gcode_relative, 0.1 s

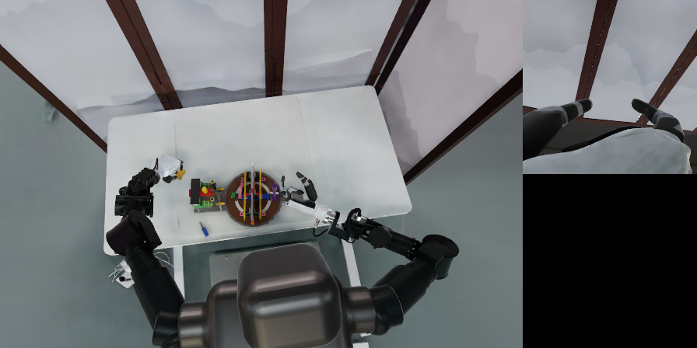R 398 -92 268, 98 12 19, -6 95 -31, 39, tips -32 126 186, -37 180 193, -34 130 137, -57 133 135, -75 133 133. L 524 322 62, -11 -21 -97, 82 -57 3, 28, tips 48 127 182, 54 171 190, 48 129 136, 70 130 131, 89 132 128. Camera 40 19 1244, 36 -2 -93, -8 -100 -2

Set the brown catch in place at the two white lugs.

T1 G91 G1 X1.1 Y-1.2 Z2.0 A0.0 B-0.3 C-0.1 S43.0
T2 G91 G1 X1.1 Y-1.4 Z1.1 A-0.1 B-0.2 C-0.2 S0.0
